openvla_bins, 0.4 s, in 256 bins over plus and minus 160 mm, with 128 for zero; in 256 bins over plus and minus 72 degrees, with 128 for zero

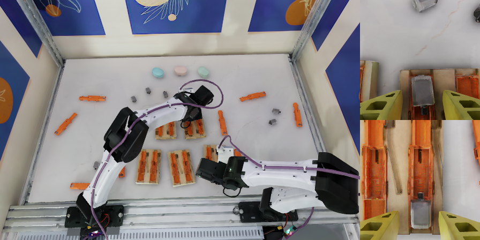R 155 195 951, 4 9 100, 100 1 -4, 36. L 32 -29 1092, -3 1 100, 99 -12 3, 35. Camera 954, -2 -51 -86

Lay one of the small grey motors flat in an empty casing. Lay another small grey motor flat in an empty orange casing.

124 118 114 130 123 131 100 128 119 114 130 129 127 98
